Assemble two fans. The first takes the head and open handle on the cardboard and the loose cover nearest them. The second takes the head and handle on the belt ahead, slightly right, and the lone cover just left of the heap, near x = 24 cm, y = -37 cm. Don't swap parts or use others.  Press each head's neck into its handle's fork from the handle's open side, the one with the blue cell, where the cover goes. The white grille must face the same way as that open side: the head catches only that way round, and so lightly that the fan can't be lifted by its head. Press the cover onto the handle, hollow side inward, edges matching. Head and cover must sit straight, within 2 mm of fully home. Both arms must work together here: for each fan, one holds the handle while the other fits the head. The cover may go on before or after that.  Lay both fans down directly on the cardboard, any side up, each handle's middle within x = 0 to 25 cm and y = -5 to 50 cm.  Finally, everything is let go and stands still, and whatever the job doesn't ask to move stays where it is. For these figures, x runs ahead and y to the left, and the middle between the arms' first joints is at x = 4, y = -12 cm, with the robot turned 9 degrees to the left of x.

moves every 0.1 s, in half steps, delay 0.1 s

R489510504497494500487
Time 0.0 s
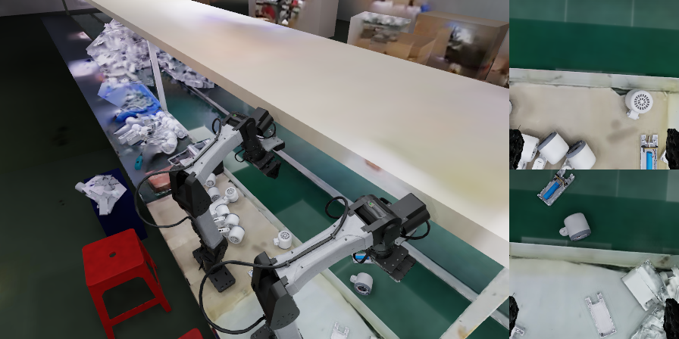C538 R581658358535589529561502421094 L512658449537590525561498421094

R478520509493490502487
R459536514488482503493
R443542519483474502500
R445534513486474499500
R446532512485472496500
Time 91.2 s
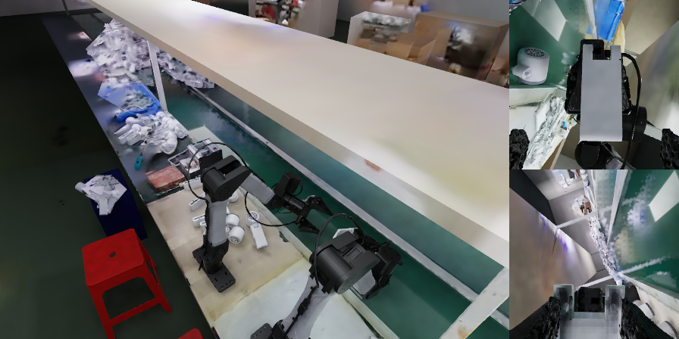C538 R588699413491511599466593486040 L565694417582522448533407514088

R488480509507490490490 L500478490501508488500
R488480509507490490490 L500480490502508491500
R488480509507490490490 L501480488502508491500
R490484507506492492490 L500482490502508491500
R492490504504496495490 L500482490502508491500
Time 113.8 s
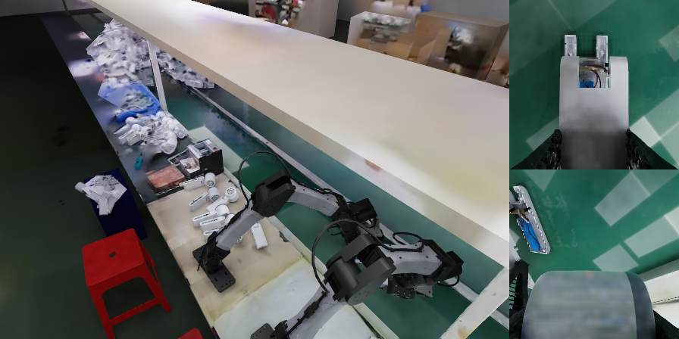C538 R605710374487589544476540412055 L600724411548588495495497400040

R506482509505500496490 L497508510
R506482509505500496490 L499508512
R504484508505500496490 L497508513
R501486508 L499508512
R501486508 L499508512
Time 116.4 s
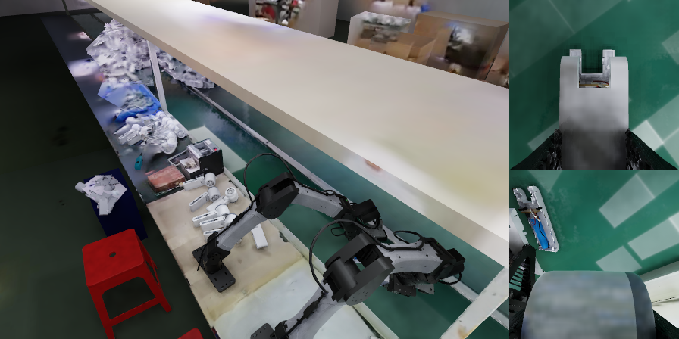C538 R606708374488588546476542413055 L605725412549587497495499400040

L502512504504500505490
L499516502504500505490
L503518502504500505490
L500520503504500505490
L499520504
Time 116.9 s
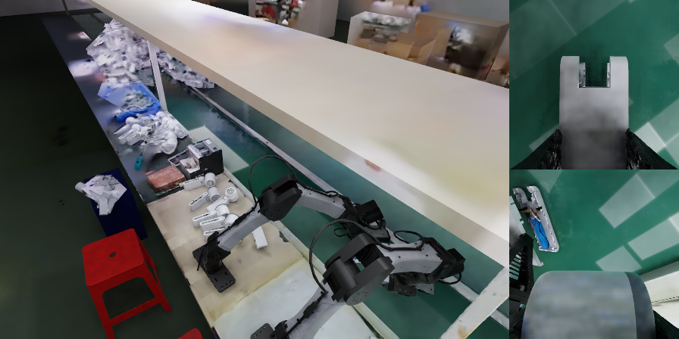C538 R606708374488588546476542413055 L607727412549587497495499400040

L495516504
L495510504
L496506502
L496504502
L496504502
L496504502
L498504503
L496504502
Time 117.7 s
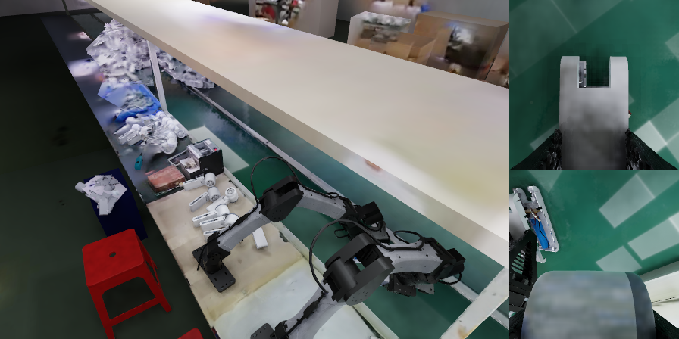C538 R606708374488588546476542413055 L607729413548588498495500400040

L497504500
L497504500
L497504500
L497504500
L497504500
L497504500
L497502500
L498502499
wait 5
L499498494
L500500490
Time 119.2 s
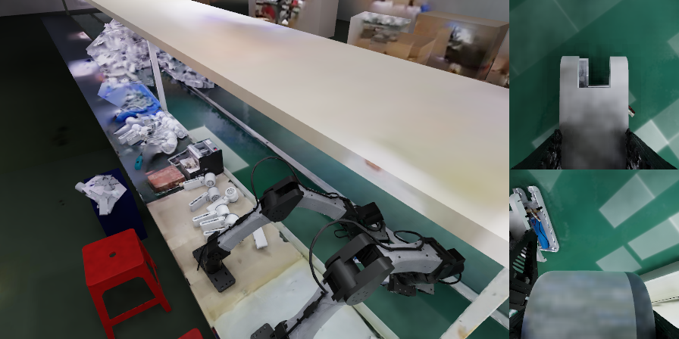C538 R606708374488588546476542413055 L607729413547588498496501400040

L500500490
L499500494
hold
hold
hold
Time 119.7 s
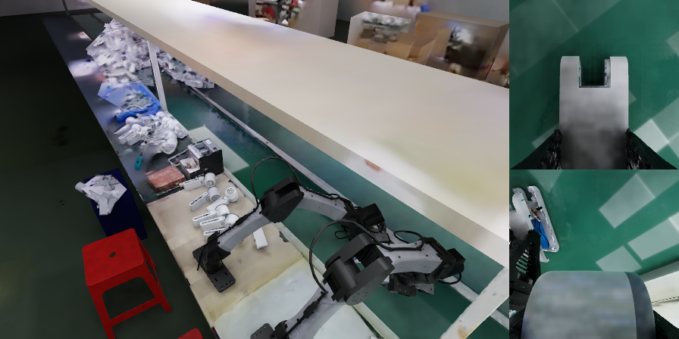C538 R606708374488588546476542413055 L607729411547588498495501400040

L499502502
L499504502
L499508502
L499514502
L499520502
L498524503
L498528503
L499528502
L499530502
L499530502
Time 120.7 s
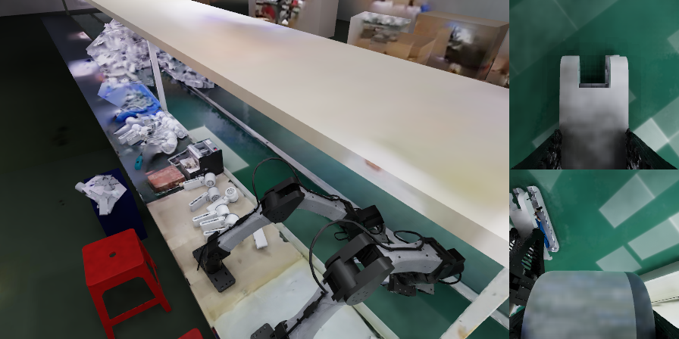C538 R606708374488588546476542413055 L607732411547588498495501400040

L498530503
L496532502
L494528501
L494526501
L494526501
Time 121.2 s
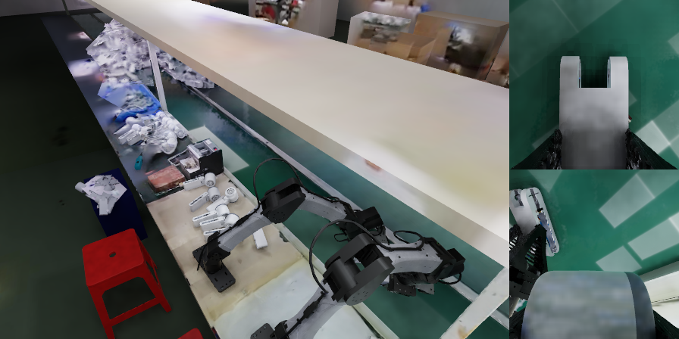C538 R606708374488588546476542413055 L607733411548588498495501400040

L493526502
L493526502
L494526501
L493526500
L493526500
L493526502
L493526502
L493526502
L493526500
L493526500
L493524500
L494522501
L494516501
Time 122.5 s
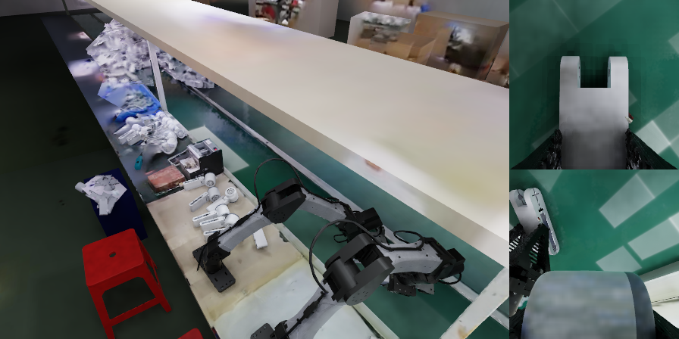C538 R606708374488588546476542413055 L607734411548588499495501400040

L496516499
L496516499
L496516499
L496516499
L496516499
L496516499
L496514499
L496514499
L496516499
L496518499
L496518499
L496518499
L496518499
L494518498
L496518499
L496518499
L496518499
L497518498
L494518498
L496518499
L496518499
L496518499
L494518498
L496518499
L498510499
L500500500500500500490
L500500500500500500514
L500500500500500500511
L499502502500500500510
hold
L500496500
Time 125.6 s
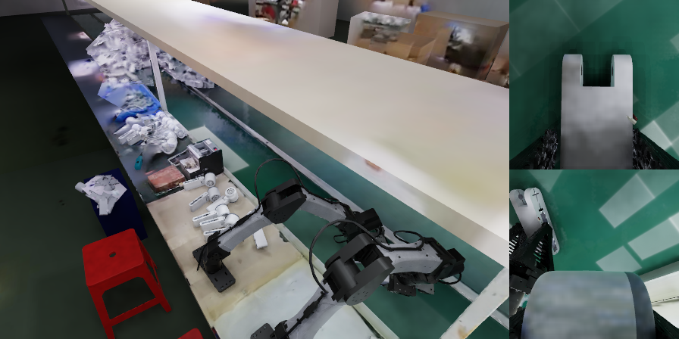C538 R606708374488588546476542413055 L607735412547588499495502400050

L501494498
L503496500
L503498500
L506502499497498498500
L507504500
L508502499
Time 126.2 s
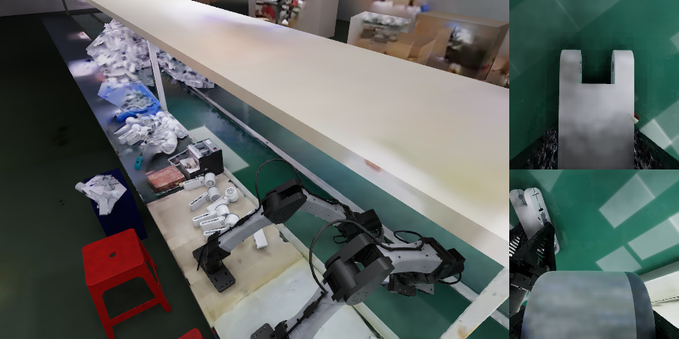C538 R606708374488588546476542413055 L607736412547588499495502400050

L508498499497498498500
L506498499
L504498498
L504498498
L504498498
L504498498
L504498498
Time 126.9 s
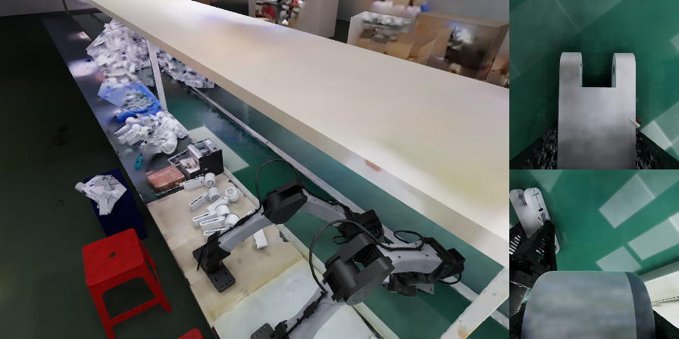C538 R606708374488588546476542413055 L607736412547588499496502400050

L504498498
L504498498
L504498498
hold
hold
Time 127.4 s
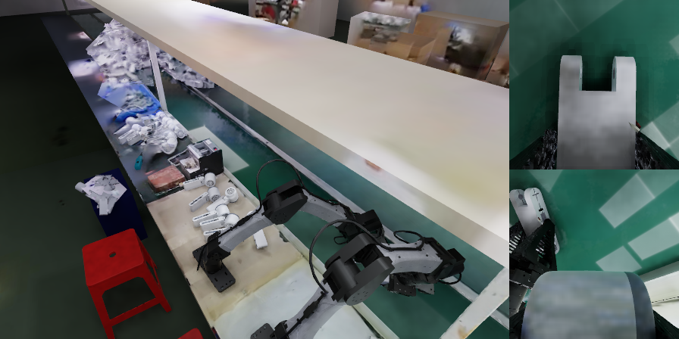C538 R606708374488588546476542413055 L608736412548588499496501400050

hold
hold
L498498499499500502460
L498498499499500502460
L497498500499500502461
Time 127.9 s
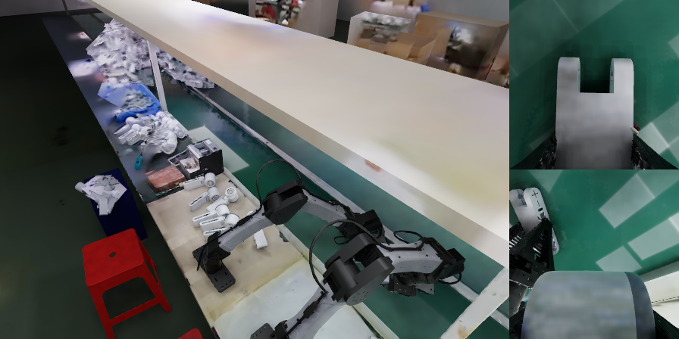C538 R606708374488588546476542413055 L608736412548588499496500400041

L497498500499500502461
L497498500499500502461
L497490500
L497482500
L491460498497500500490
L486438495494498501490
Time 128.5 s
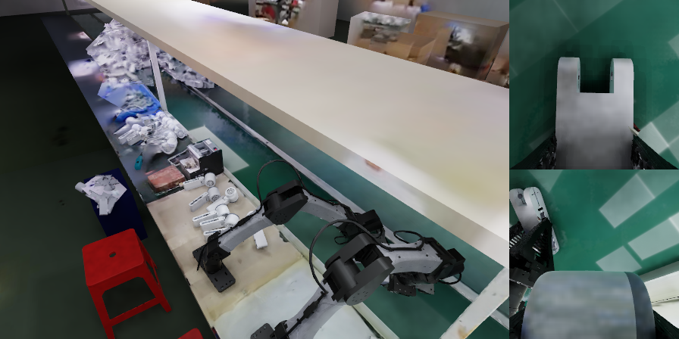C538 R606708374488588546476542413055 L608736411547588498496500400041

R502492507504496498490 L468418489486496499490
R506486515507494498490 L450398480478494499490
R507482520510494497490 L441386478475492496490
R507478533517490498490 L441372478473490492490
R502478544522486497490 L443370479470488490490
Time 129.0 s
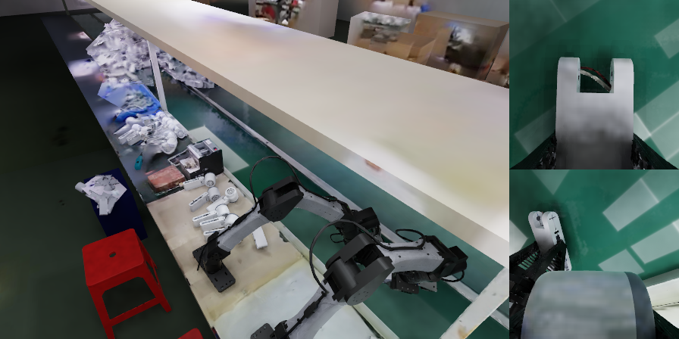C538 R608705376490587548478546414055 L601731408544589491499491400041

R500476556525482497490 L435376480467486490490
R496480548521484499490 L447400487474490491490
R489482557524482495490 L445404483473490492490
R480486565528480493490 L440406479470488493490
R477486576532478491490 L427400474466488492490
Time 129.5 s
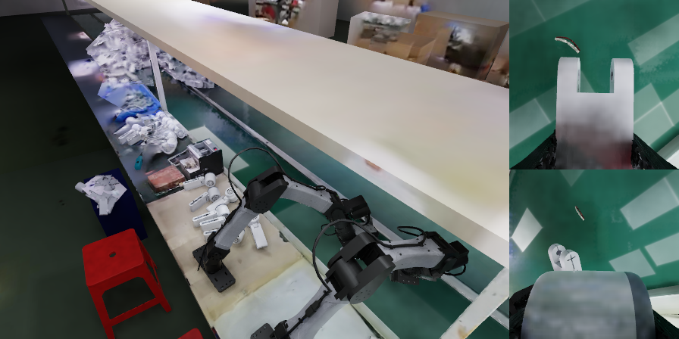C538 R608701384488580559485557419055 L591718403546586479506473404041

R463488585534476491490 L423406472464486490490
R450490588534478491490 L426416471464486488490
R443486588534478491490 L429432471464488488490
R440472585535480487490 L438452473465488486490
R440454582538484484490 L447462474465488483490
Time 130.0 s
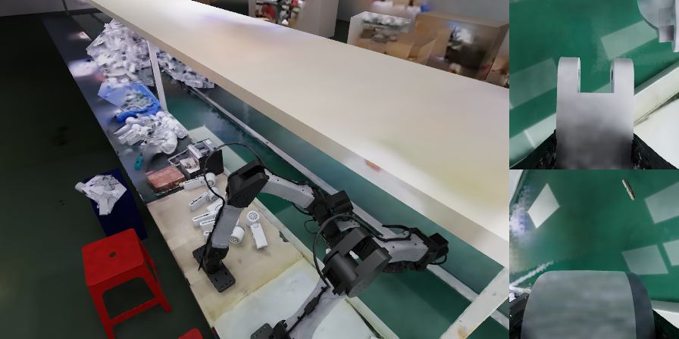C538 R600705400480570568496569428055 L574713397546582465516454413041

R449448567535488484490 L463462479472490481490
R461454548529492485490 L486440482478496473490
R471466528524494488490 L507418485481500465490
R474480508517498491490 L513416490488502466490
R476484499513498493490 L511428496493502472490
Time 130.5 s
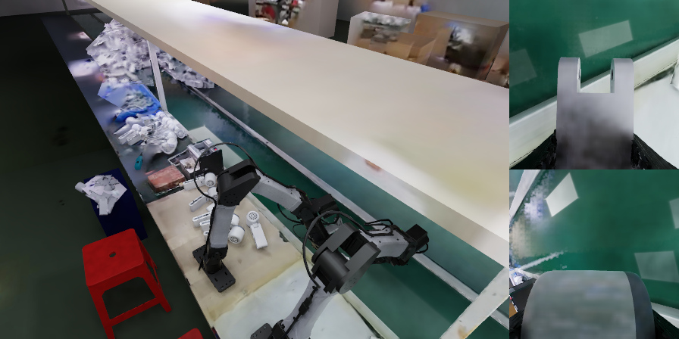C538 R592704407479563575503577436055 L569712393550574456517442421041

R478482496510498493490 L502456504499498484490
R482480497512498491490 L493480510502496494490
R486476499510498493490 L492480511502496494490
R488462503514496491490 L492480511503496492490
R493450510518496489490 L492480511503496492490
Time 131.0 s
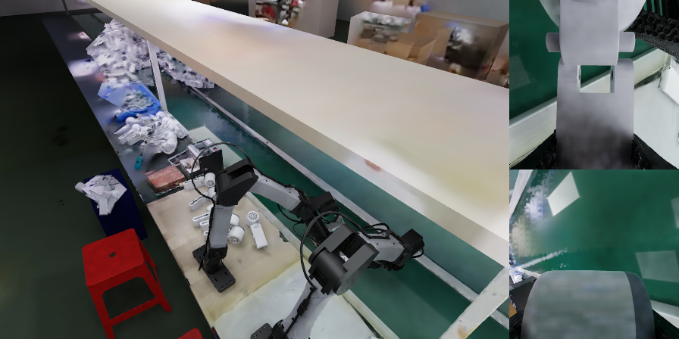C538 R590706406479562575503578437055 L570711393551573455516440421041

R492444511523496487490 L494478511503496492490
R491450508520496487490 L496474512504496491490
R491458506514496491490 L497474510504496491490
R492468504510498493490 L497474510504498491490
R492478501506498495490 L497474510504498491490
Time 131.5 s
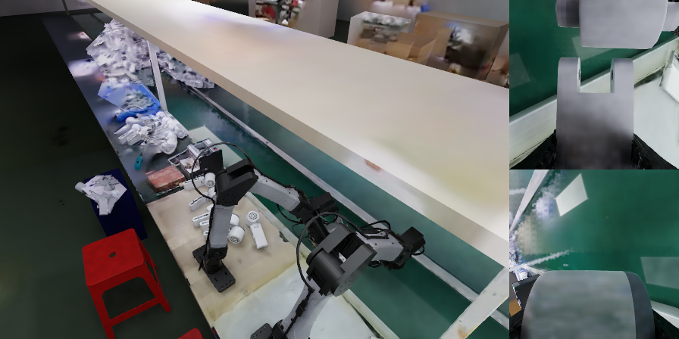C538 R590702407480559579506581441055 L569712393551574455517440422041

R491484498505500496490 L497474510504498491490
R492490497502500497490 L497474510504498491490
R491496496500500497490 L497474510504498491490
R490500493498500499490 L497474510504498491490
R490500493 L500474510504498491490
R492500494 L501482506503498492490
R492500494 L500490503
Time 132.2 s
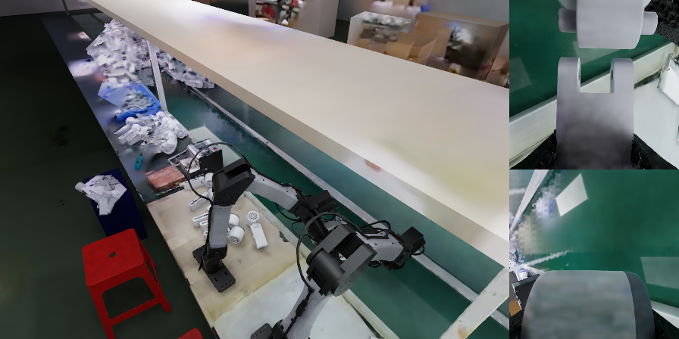C538 R590702407480559579506581441055 L569710394553573457517441421041

R492500494 L500492503
R490500493 L503490502
R492500494 L503488502
R492500494 L503488502
R492498494 L503488502
R492498494 L503488502
R492498494 L503488502
R492500494 L503490502
R492498494 L503492502
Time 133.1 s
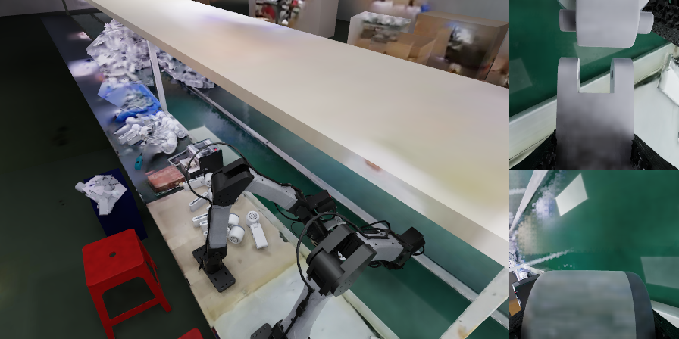C538 R589703407479559578506581441055 L569709394554573457516441421041

R494496495
R495494496
R495494496
R495494496
R495494496
R500492497
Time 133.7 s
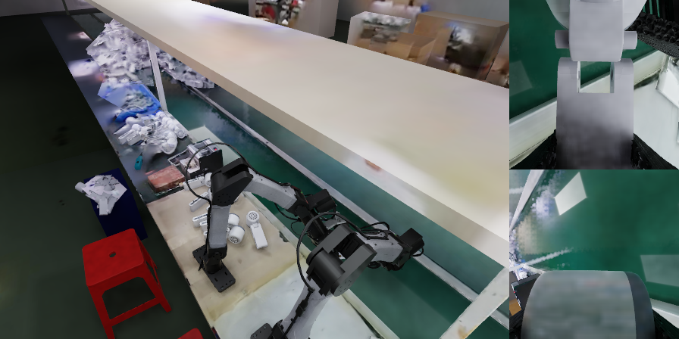C538 R589703406479559578505580441055 L569709394554572457516441421041

R500492500
R500494500
R500494500
R500494500
R500494500
R500494500
R500496500
hold
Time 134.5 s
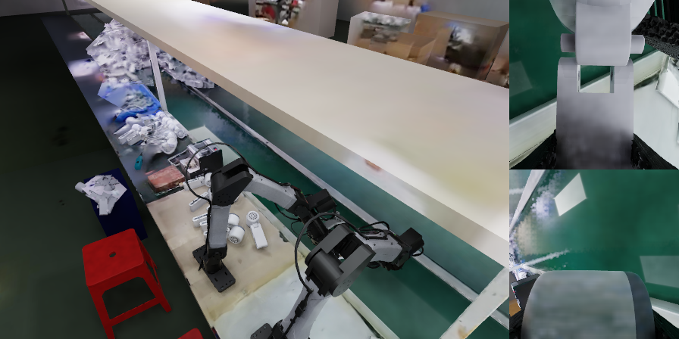C538 R589702406480559578506580441055 L569709394554572457516441421041

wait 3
R498504499
R497508498
R497512498498496499490
R498512496499496494490
R500510497499496494490
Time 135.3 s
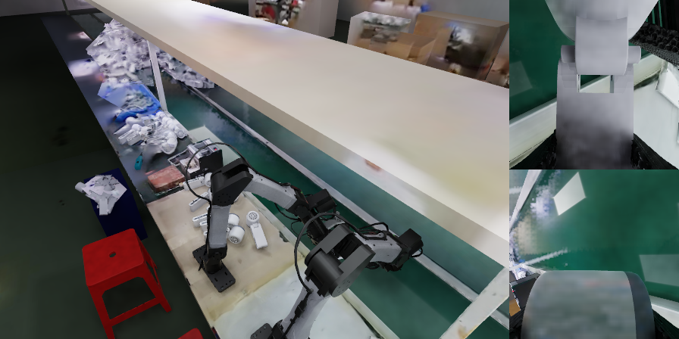C538 R588703405479560578506580440055 L569709394554572457516441421041

R498512496
R502508497
R502508497
R505506496
R502508497
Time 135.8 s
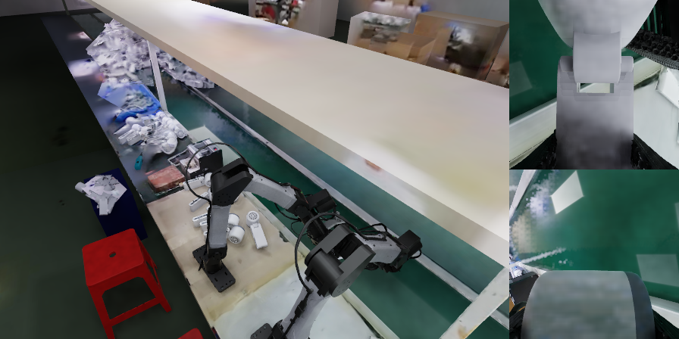C538 R587705405479560577507579440055 L569709394554572457516441421041

R505508496
R504508498
R505508496
R505508496
R506508495
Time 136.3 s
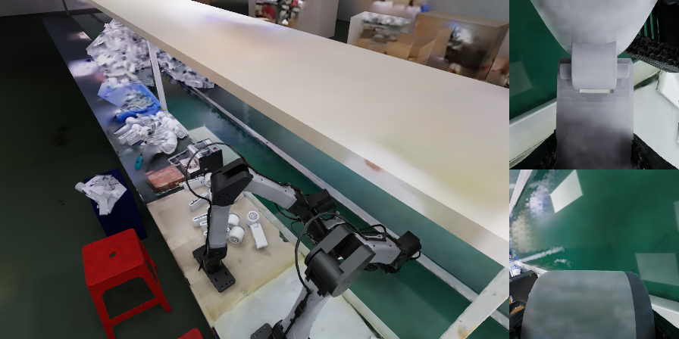C538 R586706404478560577507579440055 L569709394554572457516441421041

R508508496
R509510494
R508510493
R508510493
R509508494
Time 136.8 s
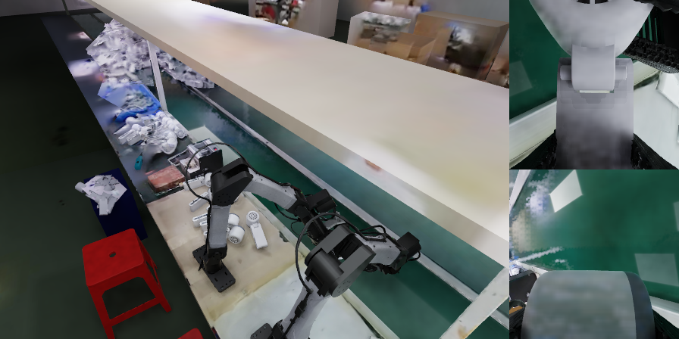C538 R586706404478561577508579440055 L569709394554572457516441421041

R508506496
R508504496
R508506496
R508506496
R508506496
R508506496
R508506496
R508504499
R507504500
R503502502
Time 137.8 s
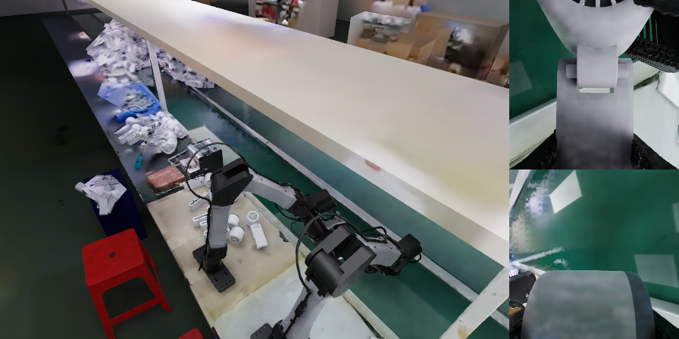C538 R587707403479561577508579440055 L569709394554572457516441421041

R503504502
R503504502
R503502502
R503504502
R503504502
R503504502
R503504502
R503504502
R503502502
R502504501
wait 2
R500504500
R500506500
R500508497
R499510494503500502490
R498514493
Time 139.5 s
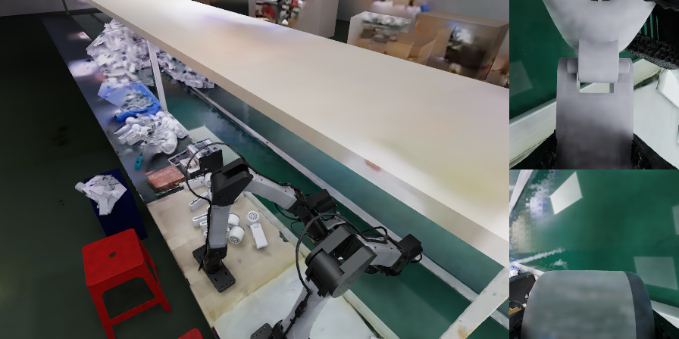C538 R588707403480560577509580440055 L569709394554572457516441421041

R498516493
R498514493
R502516491
R501518488
R500520490
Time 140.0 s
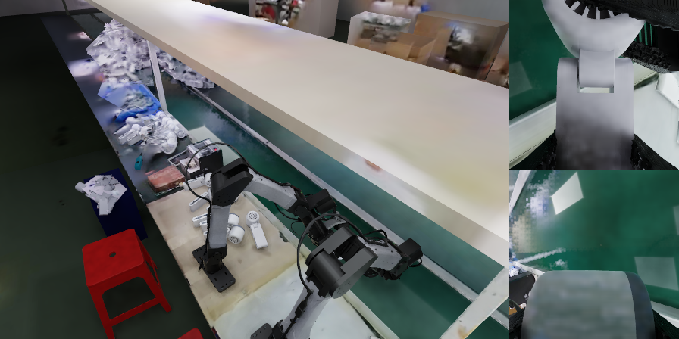C538 R587708402480559578509581441055 L569709394555572457516441421041

R501522488
R501524488
R501522488
R503520490496502505490
R500518493496502505490
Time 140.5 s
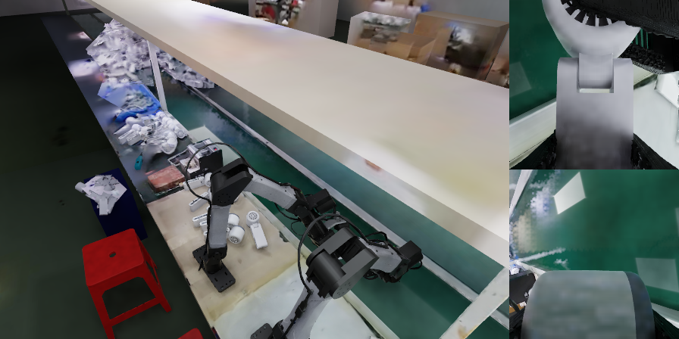C538 R587709401480558579510581442055 L569708394555572457515441421041

R500518493496502505490
R500518493496502505490
R500518493496502505490
R500518493496502505490
R500518493496502505490
R500518493495502504490
R500516493
R503514492
